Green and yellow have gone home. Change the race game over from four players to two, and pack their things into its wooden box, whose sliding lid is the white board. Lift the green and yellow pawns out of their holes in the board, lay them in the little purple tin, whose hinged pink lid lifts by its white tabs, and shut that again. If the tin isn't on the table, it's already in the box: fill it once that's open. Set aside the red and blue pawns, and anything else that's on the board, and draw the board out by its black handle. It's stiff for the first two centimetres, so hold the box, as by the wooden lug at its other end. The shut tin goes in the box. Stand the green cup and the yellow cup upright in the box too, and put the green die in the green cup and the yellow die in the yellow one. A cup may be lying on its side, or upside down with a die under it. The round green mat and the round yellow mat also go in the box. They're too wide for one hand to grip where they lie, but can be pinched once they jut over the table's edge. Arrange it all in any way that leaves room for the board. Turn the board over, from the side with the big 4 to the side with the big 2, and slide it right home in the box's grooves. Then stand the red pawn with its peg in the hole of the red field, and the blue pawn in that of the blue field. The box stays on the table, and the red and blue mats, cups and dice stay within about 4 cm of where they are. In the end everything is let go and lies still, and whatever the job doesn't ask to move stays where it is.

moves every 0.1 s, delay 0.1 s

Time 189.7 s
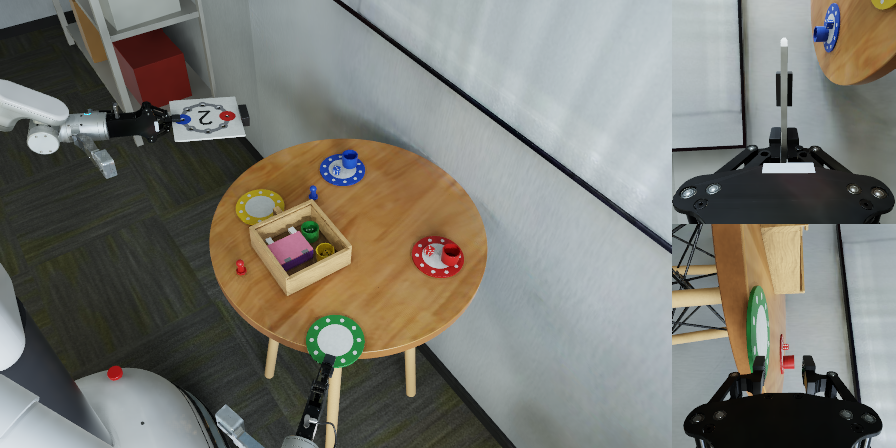C548 R503719365529505596495600497030e462640285 L422690494596509527509400503004e301631456

R502511500
R501508502
R501507501501500499500
R501507501e491512501
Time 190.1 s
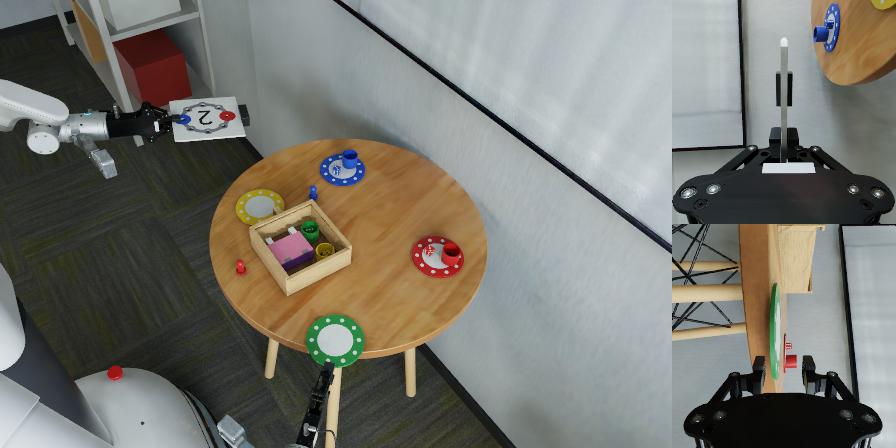C548 R503724364528503596498600497030e459646287 L422690494596509527509400503004e301631456

R501507501e490512500
R503506500500502499500
R502503501
hold
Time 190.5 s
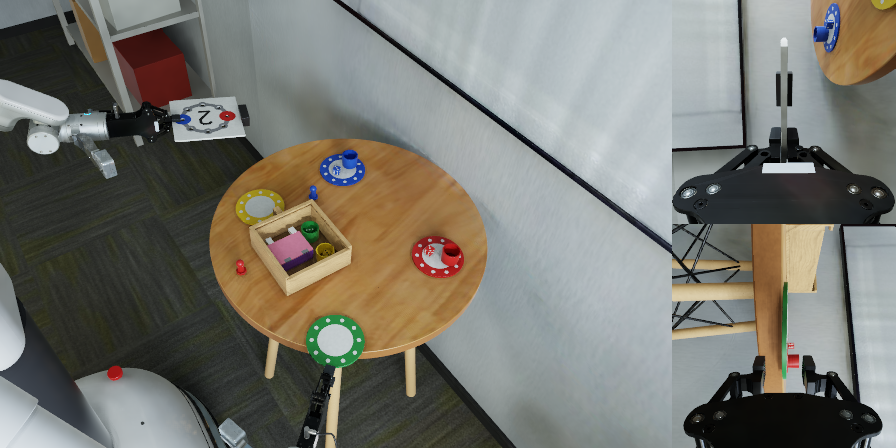C548 R503726364529503596499600497030e456650288 L422690494596509527509400503004e301631456

hold
hold
R502499506
R503500510
R503498512
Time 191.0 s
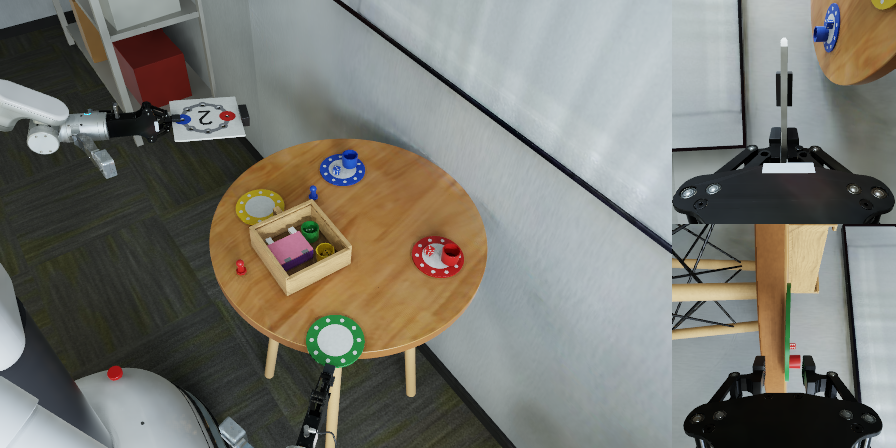C548 R503727365529503596499600497030e456650289 L422690494596509527509400503004e301631456

R503498508
R503498506
R503498507
R503498508e496504499
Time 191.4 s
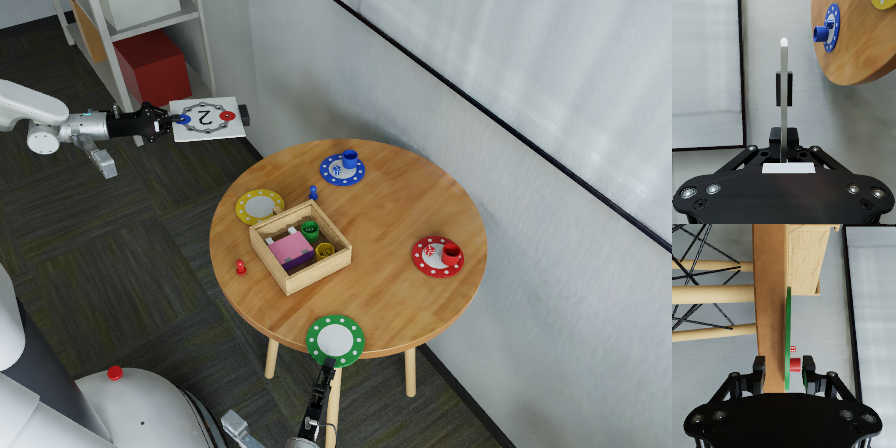C548 R504727368529503596499600497030e456651290 L422690494596509527509400503004e301631456

R503498509e495505499
R504498505
R502499503501500500470
R500500501500500500470
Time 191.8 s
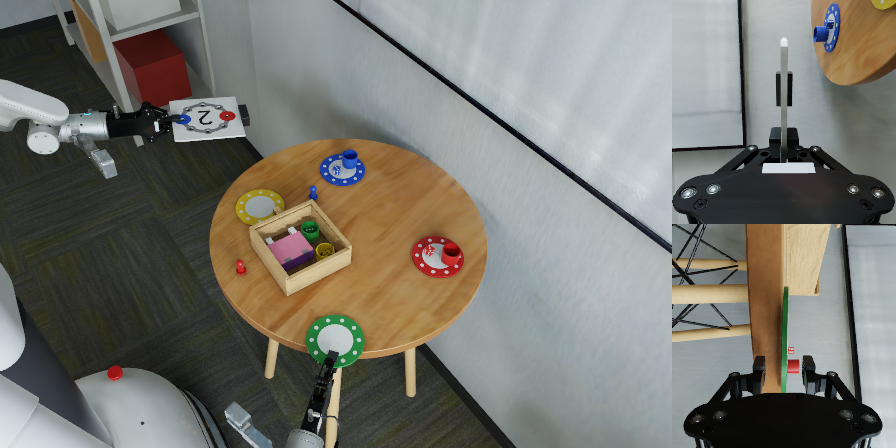C548 R505726371529503596500600497024e455651290 L422690494596509527509400503004e301631456

R500500500500500500483
hold
hold
hold
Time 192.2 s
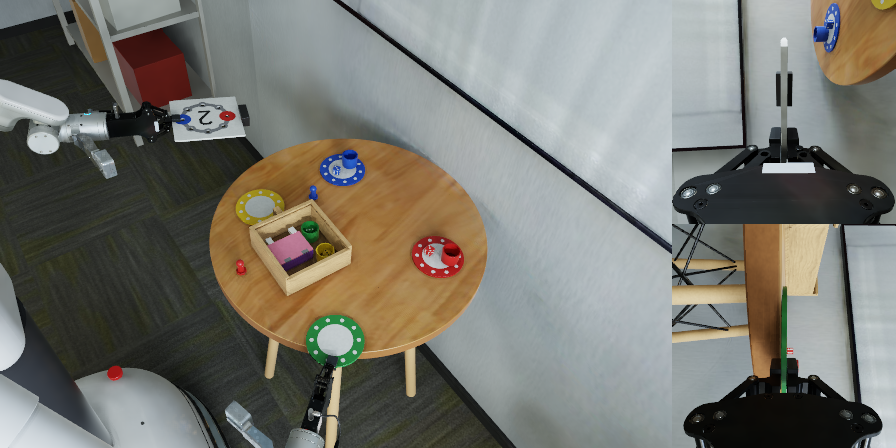C548 R505726371529502596500600498004e455651290 L422690494596509527509400503004e301631456

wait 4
R499489499
R499477499
R496466516497497500497
R492461534494495500497
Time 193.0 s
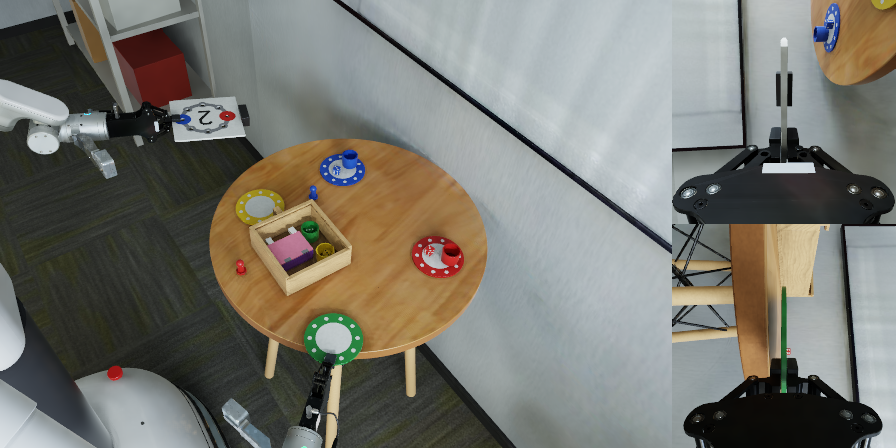C548 R504722372528506596499600494004e458646285 L422690494596509527509400503004e301631456

R490455543494494500497
R489456543494493499497
R489459545494492499497
R489462547494492499497e509483502
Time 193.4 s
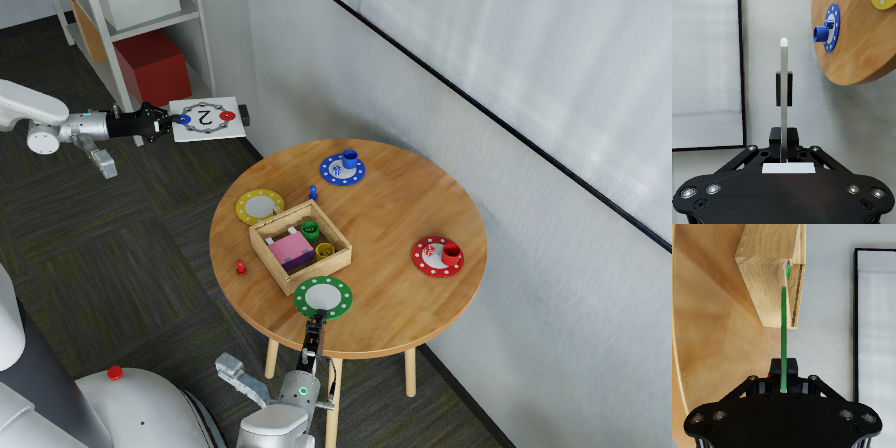C548 R499709388519518596500598481004e464633280 L422690494596509527509400503004e301631456

R489472544495493499497e507492508
R491480539497493500497
R489486538496493500497
R495489524498496499497
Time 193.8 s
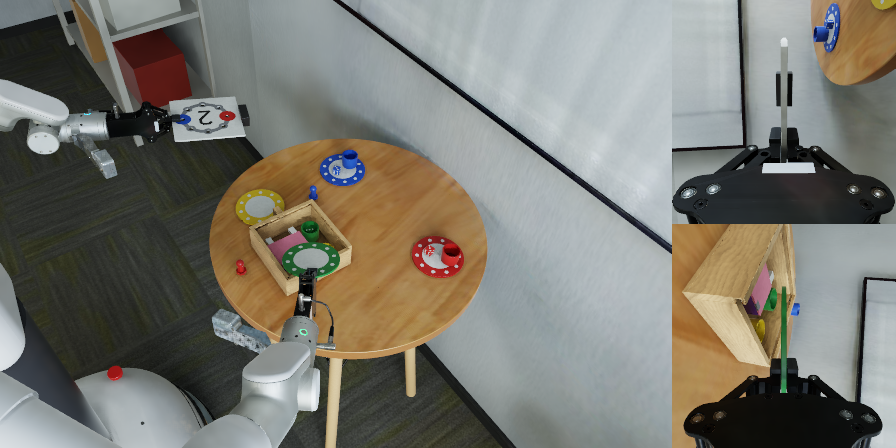C548 R495702404509528596503596472004e467629284 L422690494596509527509400503004e301631456

R495491523499496500497
R494496525497495500497
R493494528498495500497
R495494522499496500497
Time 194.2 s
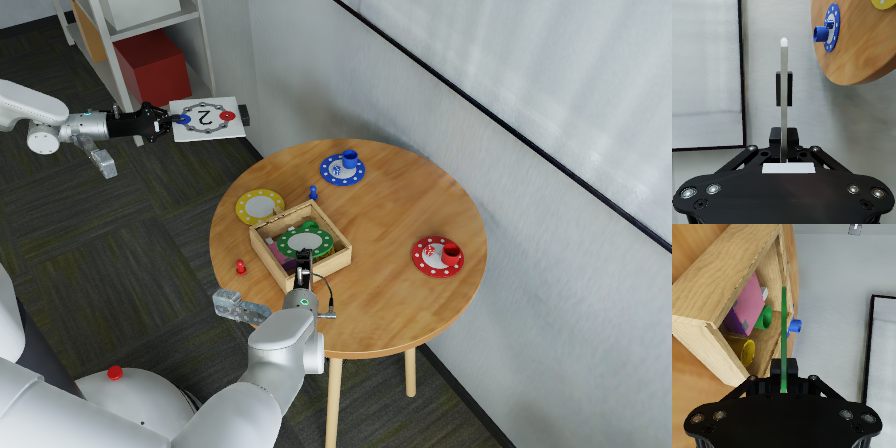C548 R492700413503533594505594467004e469629290 L422690494596509527509400503004e301631456

R496495517499497500497
R498495514499498500497
R498495513
R498495511500498500497
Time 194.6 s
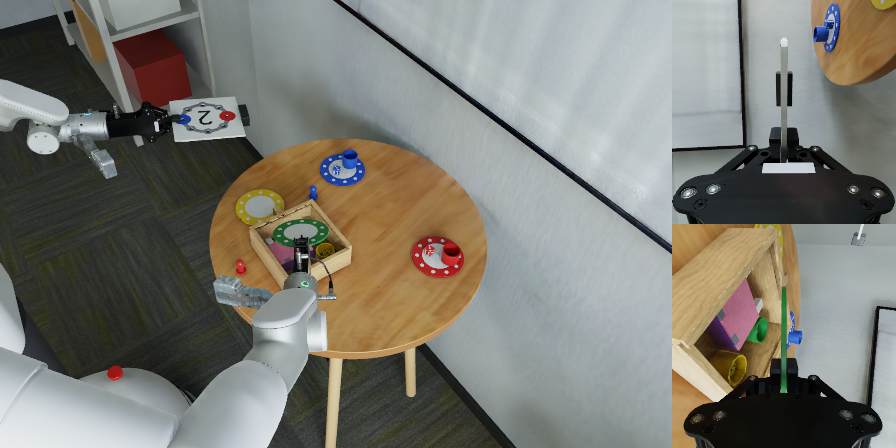C548 R491700419500536593506593464004e470629295 L422690494596509527509400503004e301631456

R498496510
R499495510500498500497
R498496509
R499495509
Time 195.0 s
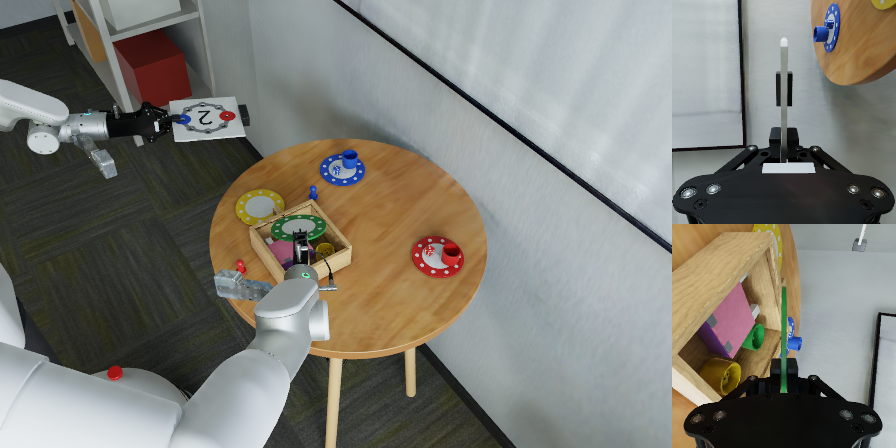C548 R490700422497537593507593463004e471629298 L422690494596509527509400503004e301631456

R499496506
R500496503
R501496502
R501496502
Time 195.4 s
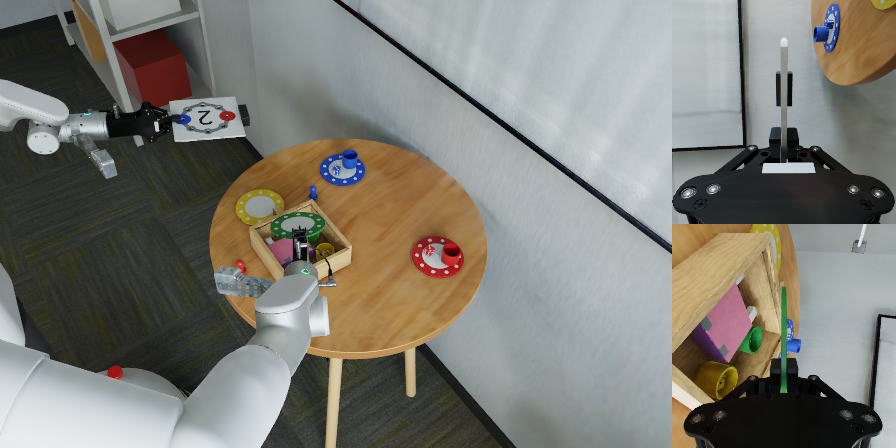C548 R490700423497537593507593463004e471629299 L422690494596509527509400503004e301631456

R500496502
R500496502
R500496502
R500497502
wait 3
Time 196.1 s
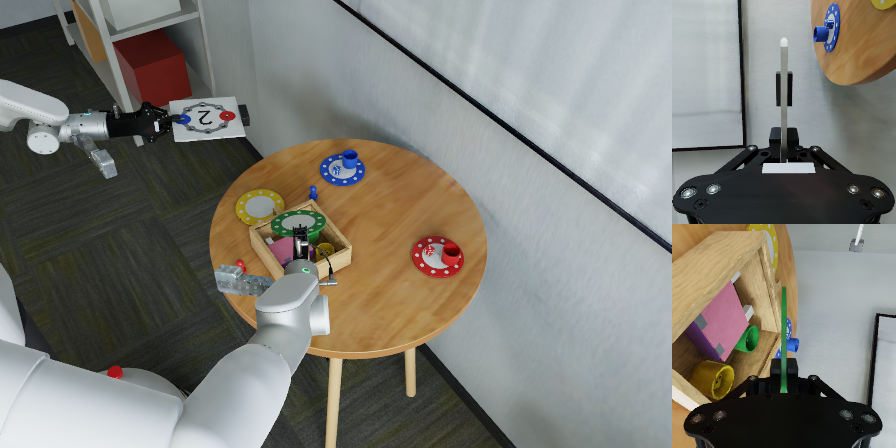C548 R490699424497536593507593464004e471629300 L422690494596509527509400503004e301631456

hold
R499509502
R499518503
R498524502
R498523500
R498519500
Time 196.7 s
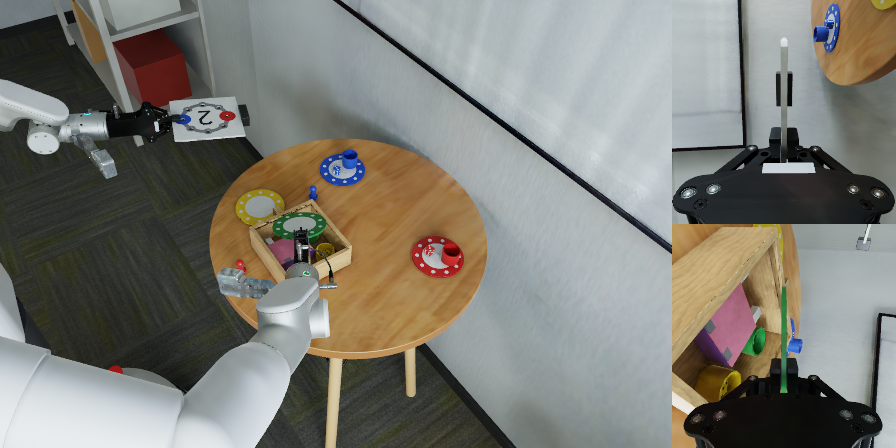C548 R490704426497535594507593465004e470632303 L422690494596509527509400503004e301631456

R498512499498499500514
R498506498499499500513
R499504498499499500510
R499504498
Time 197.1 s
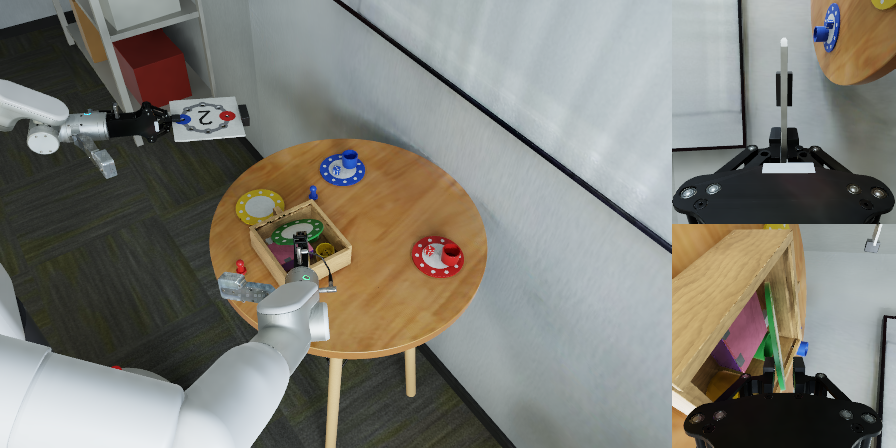C548 R490707426497536593507593465015e470634305 L422690494596509527509400503004e301631456

R499504498
R499503498
R500502499
R500503498496501499500
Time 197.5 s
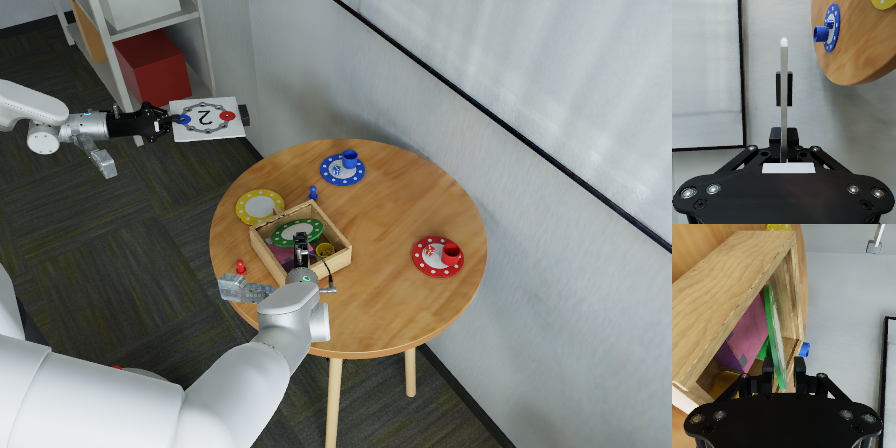C548 R490708426496536593507593464016e470633305 L422690494596509527509400503004e301631456

R500503497492501498500
R500501496488501497500
R503501495485502496500
R501500496485501496500
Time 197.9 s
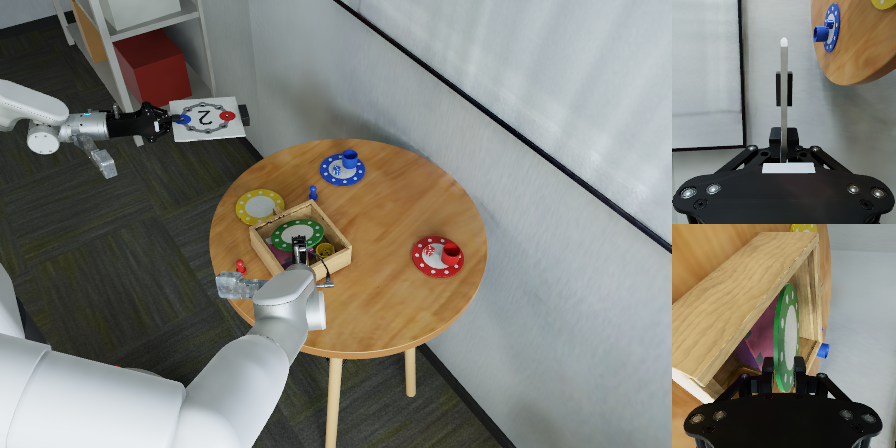C548 R490710424499550586510586450016e471630304 L422690494596509527509400503004e301631456

R501500496485500497500
R501501496484499497500
R500501498484498497500
R499500499487498498500
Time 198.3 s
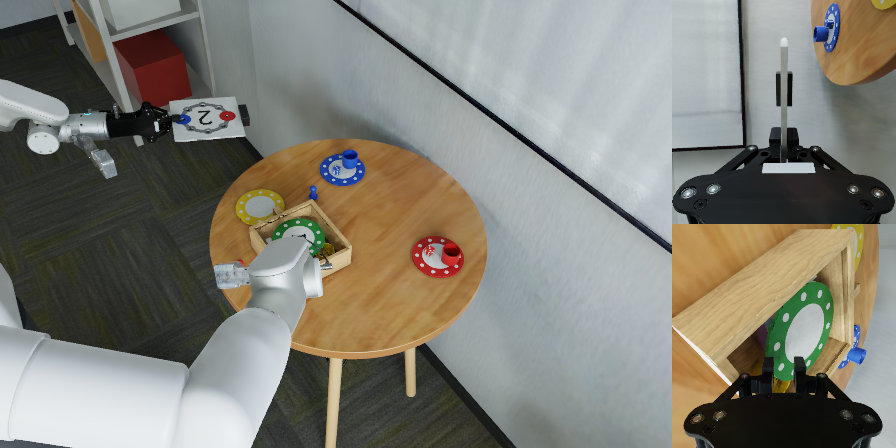C548 R490712421502570571513571430016e473624307 L422690494596509527509400503004e301631456

R500499500490499499500
R501499500495500500500
R500498501
R501500500
